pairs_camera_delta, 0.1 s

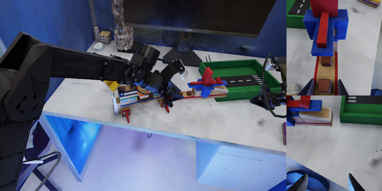R 341 15 517, -27 19 94, 96 -7 29, 53. L 123 -5 616, 81 29 50, 19 69 -70, 31. Camera 536, 3 -71 -71

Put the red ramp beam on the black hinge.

R: position x=+0 y=+0 z=+0 rotation rx=+0.0 ry=+0.1 rz=+0.0 grip=+1 | L: position x=-14 y=-27 z=-20 rotation rx=+1.6 ry=+3.1 rz=-1.5 grip=-31
